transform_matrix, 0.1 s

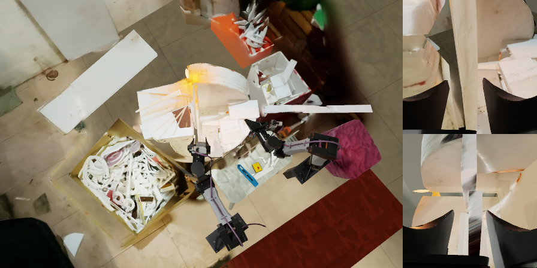R 401 -114 167, 99 -15 -1, -2 -1 -100, 55. L 455 161 259, 79 -62 -4, -62 -79 2, 55. Camera 196 337 1480, 22 -16 -96, -59 -81 0
right matrix: -0.148 -0.015 0.989 0.401 -0.989 -0.008 -0.148 -0.114 0.010 -1.000 -0.014 0.167; gripper: 0.055
left matrix: 0.046 -0.617 0.786 0.455 -0.013 -0.787 -0.617 0.161 0.999 0.018 -0.044 0.259; gripper: 0.055

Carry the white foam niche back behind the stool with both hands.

right matrix: -0.148 -0.015 0.989 0.397 -0.989 -0.008 -0.148 -0.118 0.010 -1.000 -0.014 0.166; gripper: 0.060
left matrix: 0.044 -0.617 0.786 0.450 -0.014 -0.787 -0.617 0.165 0.999 0.017 -0.043 0.260; gripper: 0.060
